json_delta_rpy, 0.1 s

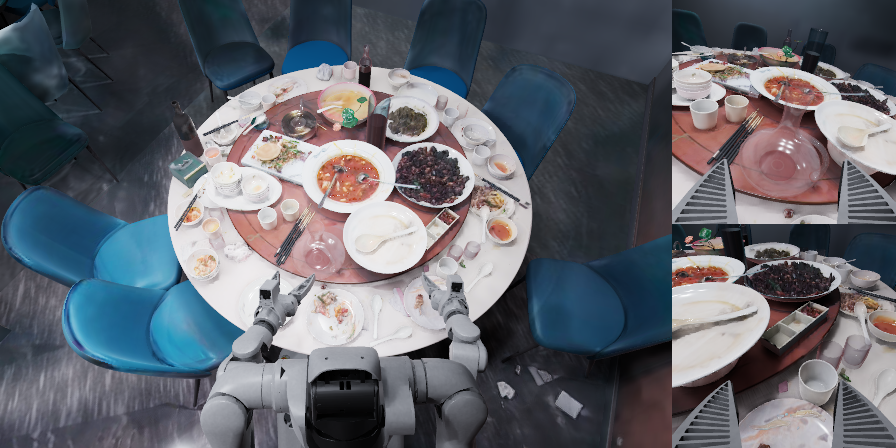R 408 -343 180, 81 -6 -59, -8 -100 -1, 102. L 387 136 264, 84 -28 -47, -20 -96 21, 109. Camera -164 17 1430, 54 -1 -84, -3 -100 0

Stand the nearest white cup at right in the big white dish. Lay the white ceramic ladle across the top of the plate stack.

{"right": {"position": {"x": 12.3, "y": -15.6, "z": -18.4}, "rotation": {"roll": 0.2, "pitch": 1.8, "yaw": -0.7}, "grip": 0.79}, "left": {"position": {"x": 5.1, "y": -12.8, "z": 0.8}, "rotation": {"roll": 0.5, "pitch": 0.4, "yaw": -2.7}, "grip": 0.82}}
